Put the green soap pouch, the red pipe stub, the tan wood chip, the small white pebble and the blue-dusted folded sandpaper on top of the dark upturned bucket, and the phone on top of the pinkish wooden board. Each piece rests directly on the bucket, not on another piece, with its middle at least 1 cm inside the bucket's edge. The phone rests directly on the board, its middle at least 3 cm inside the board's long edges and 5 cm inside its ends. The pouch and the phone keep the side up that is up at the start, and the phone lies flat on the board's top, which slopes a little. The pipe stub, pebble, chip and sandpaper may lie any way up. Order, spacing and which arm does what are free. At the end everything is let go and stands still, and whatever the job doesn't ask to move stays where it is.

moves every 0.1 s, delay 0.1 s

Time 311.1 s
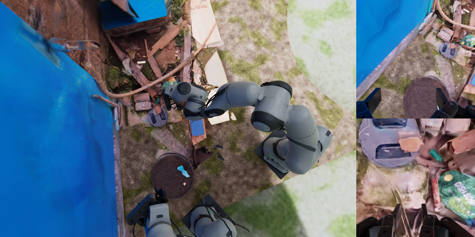C582 R496839328487599502471495596037e591703294 L467734203470588536574497568088e579688104

R494504522497493501500
R494503519497493501500
R495501516497494501500
R495500514498494500500
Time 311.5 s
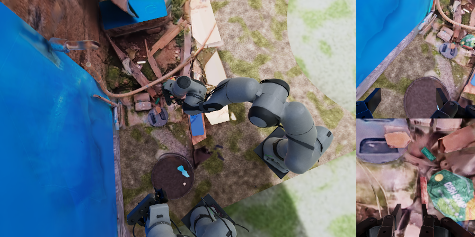C582 R495843336486599501467495594037e591708298 L467734203470588536574497568088e579688104

R496499511498495500500
R496498508498495500500
R496497507497495501500
R497497507497495501500
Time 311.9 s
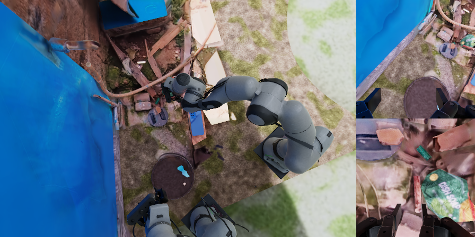C582 R494844340486599501465494593037e591711300 L467734203470588536574497568088e579688104

R497497508497495501500
R498496506497496500500
R498495503498496500500
R498494500498497500500
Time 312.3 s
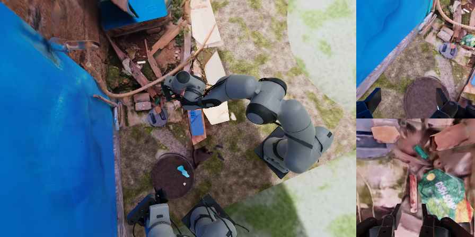C582 R494845342486599501464494593037e591713301 L467734203470588536574497568088e579688104

R498493498498497500500
R499493497497497500500
R499493497497497500500
R499493497497497500500
R499493498498497500500
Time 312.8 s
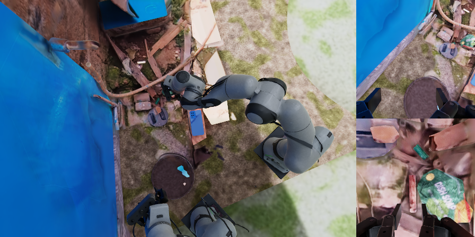C582 R494845342486599501463494593037e591713301 L467734203470588536574497568088e579688104

R499493498498497501500
R499493498498497501500
R499493498498497501500
R499493498498497501500
R499493498498497501500
R500494498498498500500
R501495499
